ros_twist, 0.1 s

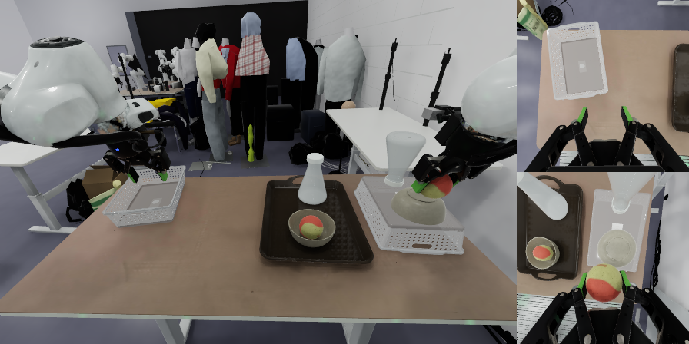R 440 -422 193, 33 7 -94, 10 -99 -4, 66. L 504 284 200, 36 1 -93, 4 -100 0, 75. Camera -15 -42 496, 88 5 -48, 3 -100 -5

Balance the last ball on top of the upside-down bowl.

right_twist: {linear: {x: 0.104, y: -0.057, z: -0.022}, angular: {x: -0.03, y: -0.12, z: 0.16}}
right_gripper: {position: 0.027}
left_twist: {linear: {x: 0.000, y: 0.000, z: 0.000}, angular: {x: 0.00, y: 0.00, z: 0.00}}
left_gripper: {position: 0.074}
